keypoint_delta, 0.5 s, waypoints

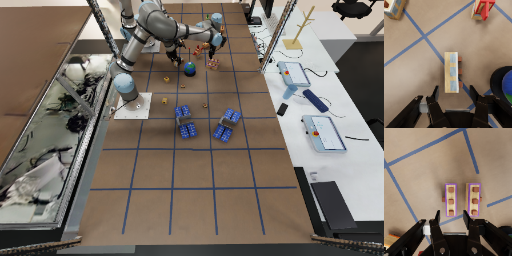R 165 925 1241, 0 100 0, -39 0 -92, 55. L -148 956 1196, 16 97 21, 80 0 -60, 69. Camera 991, -1 87 49, 100 1 0

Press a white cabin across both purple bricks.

R500500500498500496502500504 L502514503496501501503501496
